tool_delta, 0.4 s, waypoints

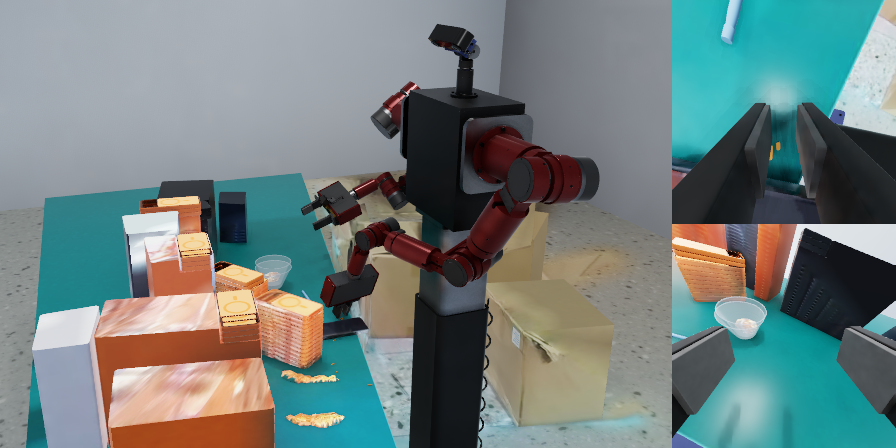R -79 760 2142, -86 37 -34, -45 -28 85, 78. L 14 916 1794, -22 91 34, 83 -1 56, 17. Camera 935, 0 34 94, 100 0 0

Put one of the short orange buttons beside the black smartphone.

R500500500500500500499 L490501497500500500499
